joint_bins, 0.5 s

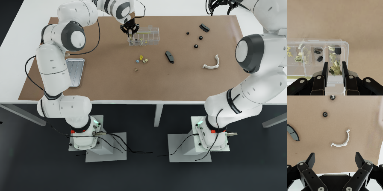R joints -1 -5 1 -99 -3 91 4, 520 -410 337, -6 -6 -100, -3 -100 6, 87. L joints -2 34 -33 -87 21 116 140, 637 122 77, 0 1 -100, -6 100 1, 27. Camera -302 3 987, 43 2 -90, 1 -100 -2

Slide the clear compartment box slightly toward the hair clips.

128 128 128 128 128 128 128 255 127 128 129 129 129 127 127 123
